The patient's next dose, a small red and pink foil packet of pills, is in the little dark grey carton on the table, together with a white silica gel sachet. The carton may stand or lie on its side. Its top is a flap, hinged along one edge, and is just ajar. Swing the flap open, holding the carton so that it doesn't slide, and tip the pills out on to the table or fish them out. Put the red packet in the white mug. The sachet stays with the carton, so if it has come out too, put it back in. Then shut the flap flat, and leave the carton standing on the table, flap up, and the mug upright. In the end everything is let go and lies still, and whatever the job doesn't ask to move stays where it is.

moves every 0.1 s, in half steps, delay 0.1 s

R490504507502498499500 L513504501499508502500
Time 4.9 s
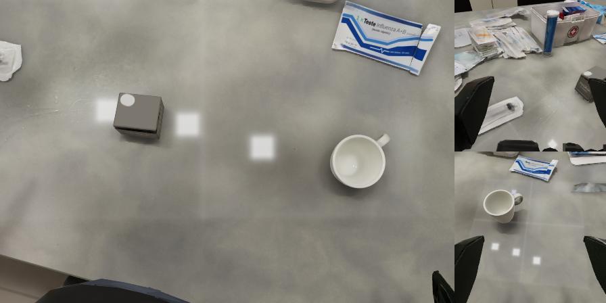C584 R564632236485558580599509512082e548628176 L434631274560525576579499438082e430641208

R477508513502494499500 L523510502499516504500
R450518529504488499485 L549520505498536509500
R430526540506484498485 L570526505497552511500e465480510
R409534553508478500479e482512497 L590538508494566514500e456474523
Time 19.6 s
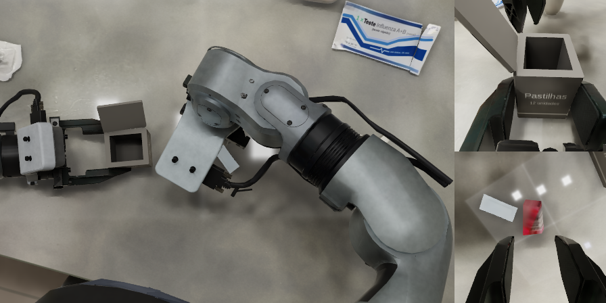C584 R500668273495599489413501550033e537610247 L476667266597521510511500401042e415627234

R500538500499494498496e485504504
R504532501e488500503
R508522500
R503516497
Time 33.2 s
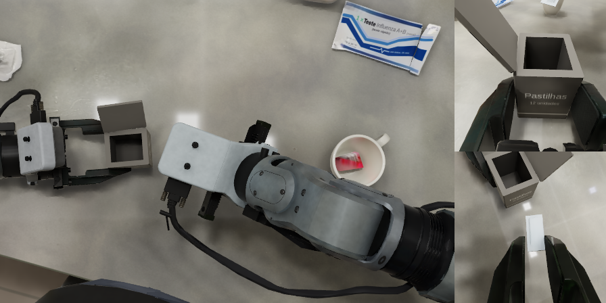C584 R494654264449583520528494596015e554606236 L476667266597521510511500401042e415627234

R452492522486444464490
R450498520493460475490
R443500518498474486490
R452498515501488498490
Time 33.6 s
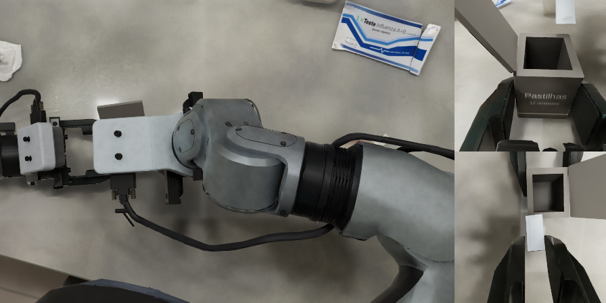C584 R485655263466594494494504600015e538599248 L476667266597521510511500401042e415627234

R456494514505496503490
R473488516506500507490
R482484516508500506490
R485482514506498507490
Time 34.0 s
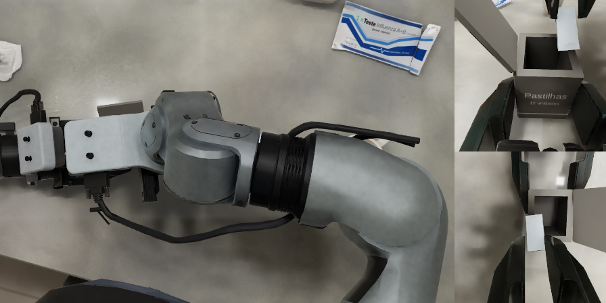C584 R481657263469595492491506599014e531599250 L476667266597521510511500401042e415627234

R483482515506498507490
R483482513507498509490
R482484511507496509490
R486486510506498507490
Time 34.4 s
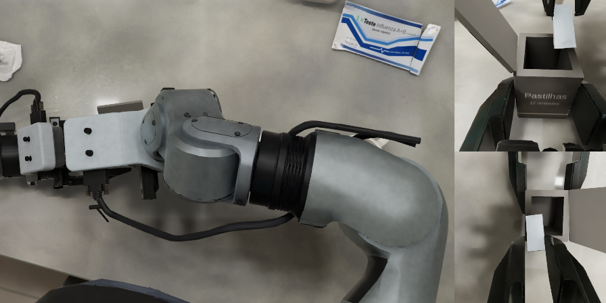C584 R480656264468594492491505599014e531599250 L476667266597521510511500401042e415627234

R492490508
R495494504
R499498502
hold
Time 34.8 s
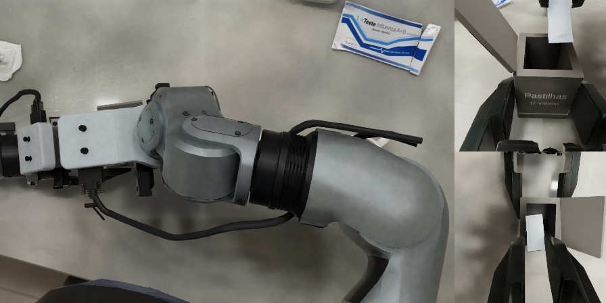C584 R479654265466594494490503600014e531599250 L476667266597521510511500401042e415627234

hold
hold
hold
R501504504
R500508506
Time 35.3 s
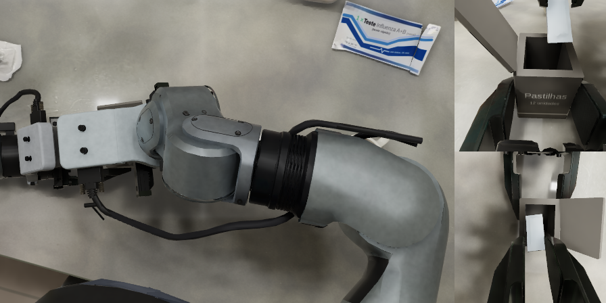C584 R479654265466594494490502600014e531599250 L476667266597521510511500401042e415627234

R498516509
R498522507
R499526502
R498528501
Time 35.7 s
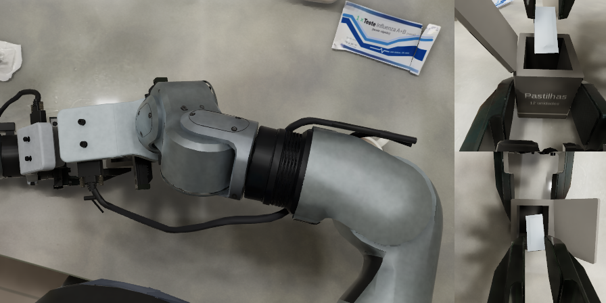C584 R479657267466594495491502600014e530600250 L476667266597521510511500401042e415627234

R498522499
R498516499
R499510498500500500514
R499508498500500500506
